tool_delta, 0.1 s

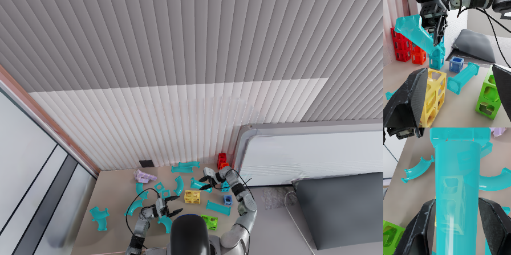R 19 899 364, -86 47 -19, -9 22 97, 39. L -91 885 267, 95 -4 32, 31 -7 -95, 59. Camera 1051, -2 75 66, 100 3 0

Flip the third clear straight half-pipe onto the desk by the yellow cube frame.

R514489501504510498461 L504497498502505500501
